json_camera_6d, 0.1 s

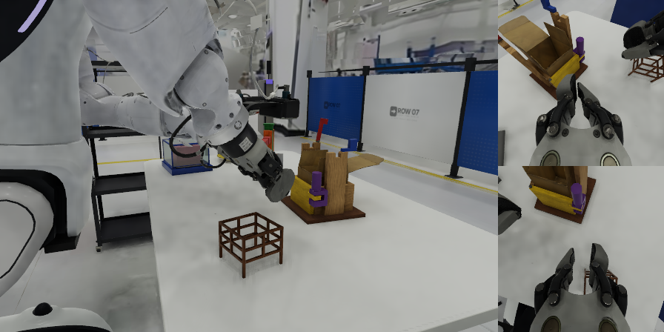R 50 37 567, 54 63 56, 57 21 -79, 30. L 40 0 705, 75 49 -44, -59 19 -79, 0. Camera 267, 0 -97 -24
{"right": {"position": [0.050, 0.037, 0.567], "rotation": [0.617, -0.748, 0.244, 0.574, 0.215, -0.790], "gripper": 0.030}, "left": {"position": [0.040, 0.000, 0.705], "rotation": [0.305, -0.849, -0.432, -0.590, 0.188, -0.785], "gripper": 0.000}}

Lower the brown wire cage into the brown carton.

{"right": {"position": [0.019, 0.029, 0.544], "rotation": [0.751, -0.532, 0.392, 0.558, 0.191, -0.808], "gripper": 0.030}, "left": {"position": [0.013, -0.044, 0.729], "rotation": [0.314, -0.855, -0.412, -0.555, 0.186, -0.811], "gripper": 0.000}}
